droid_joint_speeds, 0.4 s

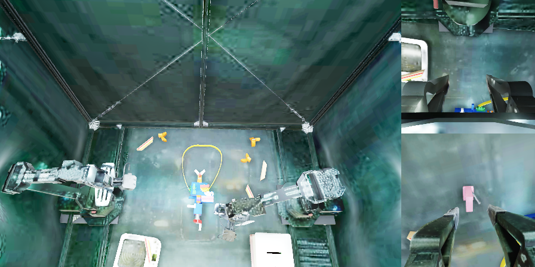R joints 10 5 29 0 53 -66, -57 -134 67, 0 2 -100, 23 97 2, 33. L joints -3 -44 26 1 102 -4, 2 336 276, 1 -9 -100, 100 2 1, 51. Camera -226 20 1231, 44 -2 -90, 1 -100 2

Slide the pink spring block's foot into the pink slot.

[0.00, 0.07, 0.04, 0.00, -0.11, 0.00, 0.38, 0.00, 0.00, 0.00, 0.00, 0.00, 0.00, 0.00]
